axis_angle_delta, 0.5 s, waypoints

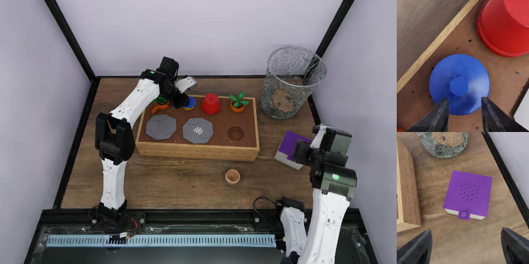R 175 -357 259, 67 -21 -71, -30 -96 0, 60. L 458 60 161, 28 -43 -86, -81 -59 3, 28. Camera -177 4 938, 53 0 -85, -1 -100 0

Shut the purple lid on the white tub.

right position: 0.0 0.0 -0.1; rotation: -0.64 -0.27 -0.72 0.4; gripper: 6.0
left position: -6.0 7.0 6.0; rotation: -0.19 -0.38 0.91 16.9; gripper: 6.0
